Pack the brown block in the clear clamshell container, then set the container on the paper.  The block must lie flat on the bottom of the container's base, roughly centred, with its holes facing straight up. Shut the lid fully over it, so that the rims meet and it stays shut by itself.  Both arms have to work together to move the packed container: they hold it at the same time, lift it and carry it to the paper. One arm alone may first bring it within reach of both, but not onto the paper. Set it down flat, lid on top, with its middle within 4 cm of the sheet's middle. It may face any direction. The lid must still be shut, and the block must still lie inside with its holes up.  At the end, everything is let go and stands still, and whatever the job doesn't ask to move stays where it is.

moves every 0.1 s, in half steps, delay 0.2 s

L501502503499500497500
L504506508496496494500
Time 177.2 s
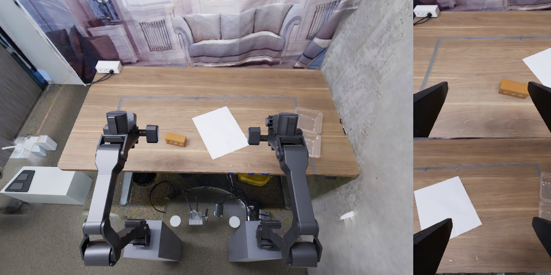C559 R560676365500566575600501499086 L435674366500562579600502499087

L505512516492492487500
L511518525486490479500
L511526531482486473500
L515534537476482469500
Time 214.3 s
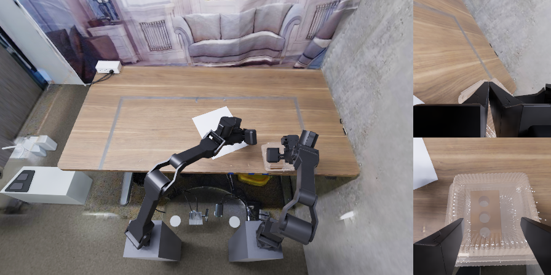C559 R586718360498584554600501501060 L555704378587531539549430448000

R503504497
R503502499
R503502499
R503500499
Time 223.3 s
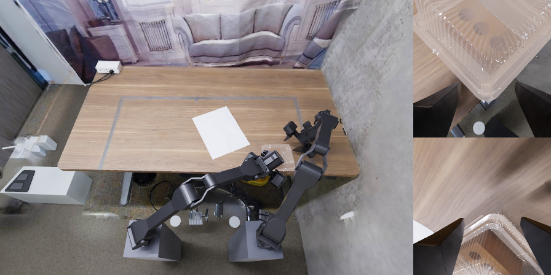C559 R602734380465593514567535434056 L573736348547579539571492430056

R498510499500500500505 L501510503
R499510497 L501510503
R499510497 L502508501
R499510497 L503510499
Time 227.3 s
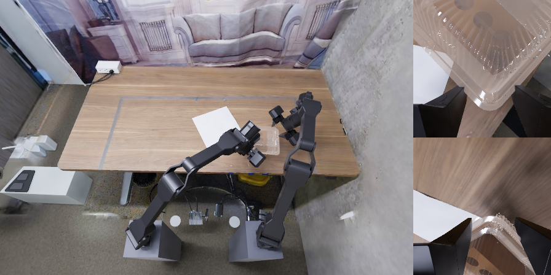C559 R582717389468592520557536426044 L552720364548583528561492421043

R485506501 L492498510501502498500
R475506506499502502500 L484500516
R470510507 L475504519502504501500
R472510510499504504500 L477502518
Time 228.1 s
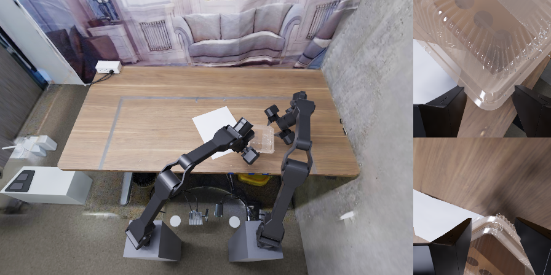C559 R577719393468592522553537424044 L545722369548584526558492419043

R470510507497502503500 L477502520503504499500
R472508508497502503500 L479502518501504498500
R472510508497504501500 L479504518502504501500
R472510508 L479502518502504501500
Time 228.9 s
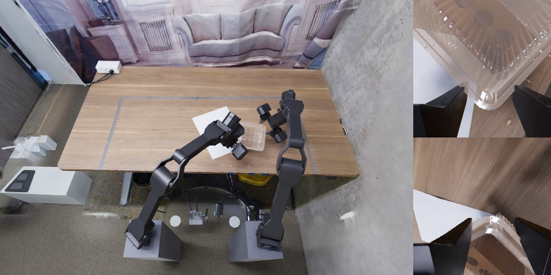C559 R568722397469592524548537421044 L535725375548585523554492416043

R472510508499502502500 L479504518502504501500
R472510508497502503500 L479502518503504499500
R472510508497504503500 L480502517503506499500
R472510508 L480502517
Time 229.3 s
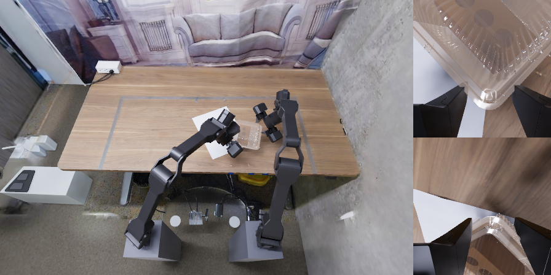C559 R564723399469592524546537419044 L531727378548585521552492415043

R470510507497502501500 L480502517502504501500
R472510508497502501500 L480504517499504502500
R472510508499504502500 L481502519502506501500
R472510508 L481502519502506501500
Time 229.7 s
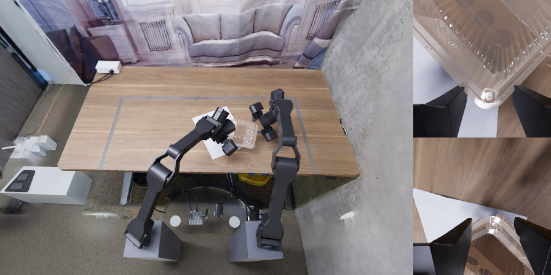C559 R561725401469592525544537418043 L526728381548585520550493413043

R472510508497502503500 L480504517
R472510508497502503500 L482500517503504499500
R472508508499504502500 L479502518502504501500
R470508507 L480504517502506501500
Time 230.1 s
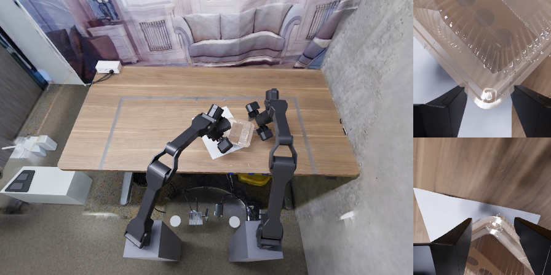C559 R556726404470592526541537417043 L521730385548586519547493412043

R470510507497502501500 L479504518
R470508507497502503500 L482504515500506500500
R472510508497504503500 L482502517
R472508508 L480502517502504501500
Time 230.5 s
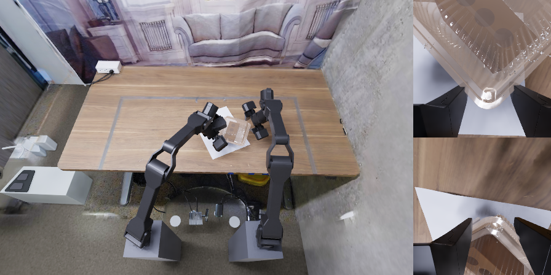C559 R552728406470592527539537416043 L517731388548586517545493411042

R472508510499502502500 L480504517502504501500
R470510509 L482502517502506501500
R472508508499502502500 L482502517
R473508506499504502500 L482504515502504501500
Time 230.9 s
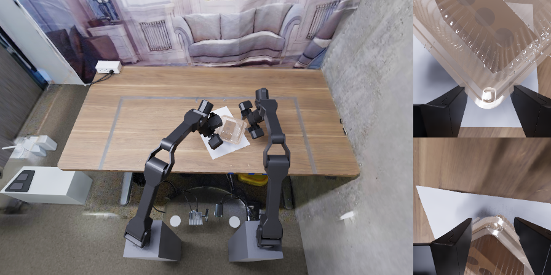C559 R548729408471592527536537414043 L511733391547587516542493410042

R473508506 L485502514502506501500
R473508506497502501500 L485502514
R477506505 L487500513
R480504504 L491500510501504498500
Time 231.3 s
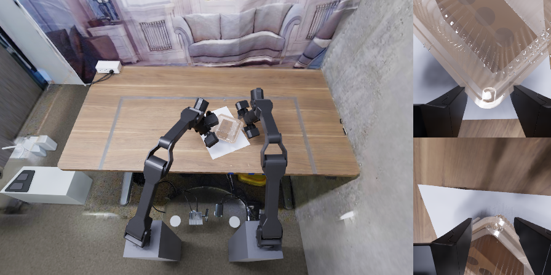C559 R544731410471591528534537414043 L507734394547587515540494409042

R480506502499502502500 L492500510
R480506502 L493500508502504501500
R483506501 L496498507
R485506501 L498500506
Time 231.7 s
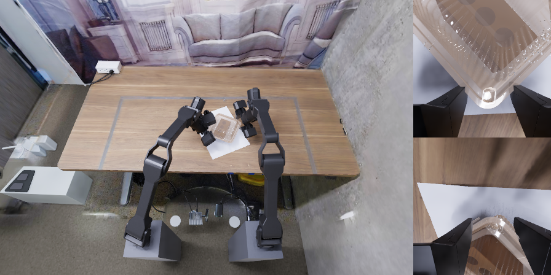C559 R541732411472592529532537413043 L504735396547587513538493408042

R487508500 L498502506
R485508499497500501500 L498504506
R487508500 L499502504501504498500
R485508499 L499502504
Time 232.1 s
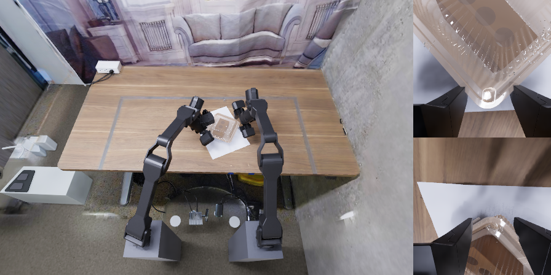C559 R540733412472592529532537413043 L503736397547587513538493408042

R487508500 L501502504
R488508498 L501502504
R488506498 L501502504
R490508499 L503502503
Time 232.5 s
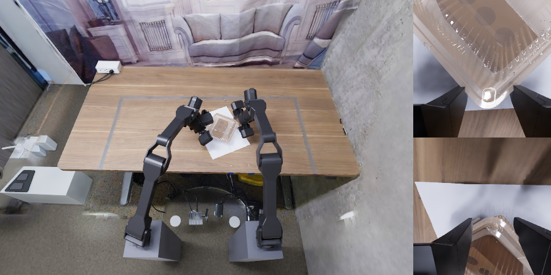C559 R539734412472592528531537412042 L502737398547587512537493407042

R490510499 L504504501502502501500
R490510499499500502500 L504506501
R490512497 L504504501
R490510497 L504506501
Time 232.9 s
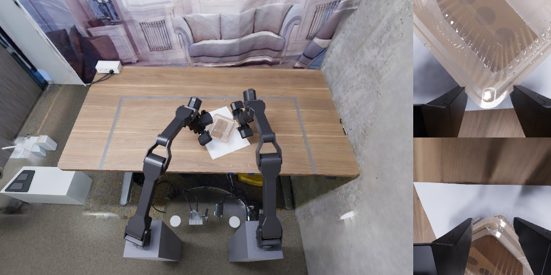C559 R539736413472592529531537412042 L501739398547587512537493407042

R489508496 L504504499
R490508497 L504502499
R491506495 L504502499
R491504495 L504502499
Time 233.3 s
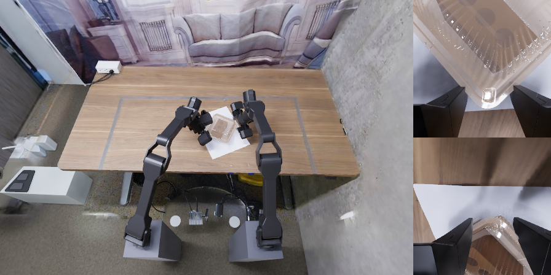C559 R539736413473592529530537412042 L501739399548587513537494407042

R490506497 L505502497
R490506497 L504502499
R489506494 L506502500
R491506495 L504502499
R491506495
R491506495 L504502499
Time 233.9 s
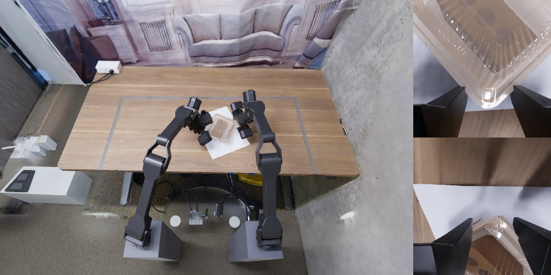C559 R539736413473592529530537412042 L501739399548587513537494407042

R491504495 L504502499
R491506495 L505502497
R496504499497498501514 L499502496500502500514
R502504501 L493502496
R504504501499498502506 L491504495500500500505
R515500505500500500494 L487500494500500500495
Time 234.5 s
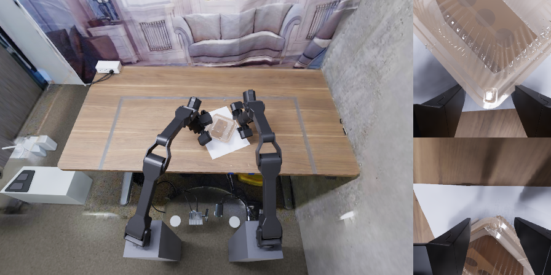C559 R537737412471592527530536412059 L501739398548587512535494407058

R517478506500500500520 L483478494502500501520
R520460504500500500520 L482460492500500500519
R528442497508502501524 L468442475505498497523
R542438488516506501513 L458438461509494497514
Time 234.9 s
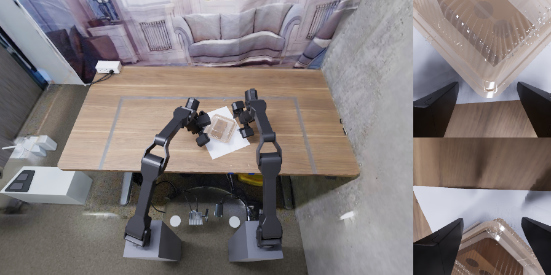C559 R541733413471592528530536412073 L498736397547587513536494407073

R549438486519510500509 L455438452511494497507
R547436486521510501500 L455438452509494497500
R545436483521510501500 L453440451509492497500
R547436484520510498500 L452438453512492496500
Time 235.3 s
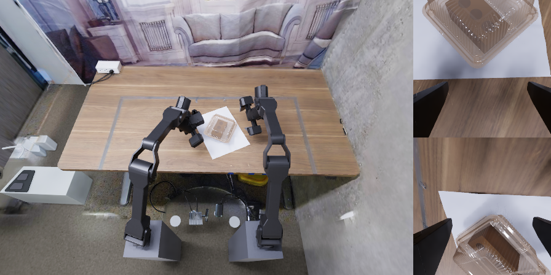C559 R550721411472587540525547415086 L490723389549585520539499408086

R528460490511506499500 L471462472507496498500
R509488497 L490488491
hold
hold
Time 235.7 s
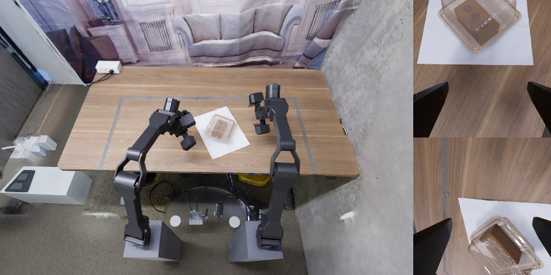C559 R556712410475583549522554419086 L483715383549583526542503409086

hold
hold
hold
hold
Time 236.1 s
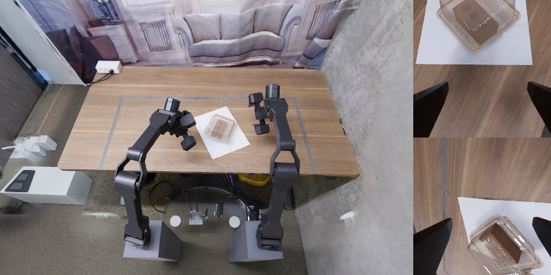C559 R556712409474583549522554419086 L484715383549583526542503409086

hold
hold
hold
hold
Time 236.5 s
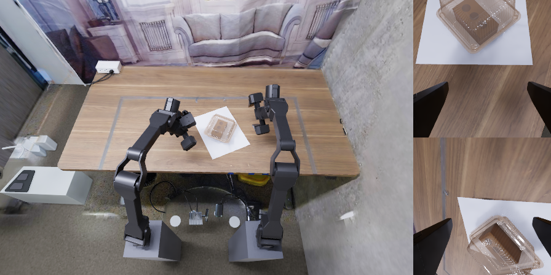C559 R556712409474584549522554419086 L483715383549583526542503409086

hold
hold
hold
hold
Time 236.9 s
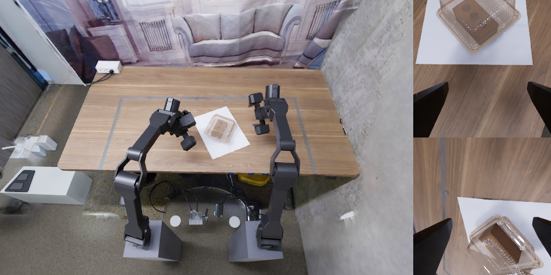C559 R556712409474584549522554419086 L483715383549583526542503409086

done
